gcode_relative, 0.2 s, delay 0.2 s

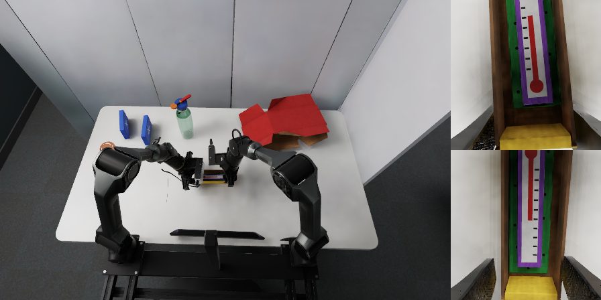R 287 -39 45, -2 20 -98, 100 3 -1, 54. L 288 81 14, 1 -45 -90, -100 -1 0, 53. Camera -158 -40 978, 51 1 -86, 2 -100 0

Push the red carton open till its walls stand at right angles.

T1 G91 G1 X0.7 Y-4.1 Z25.1 A-0.3 B-1.1 C-1.5 S48.8
T2 G91 G1 X0.0 Y0.0 Z0.0 A0.0 B0.0 C0.0 S45.9
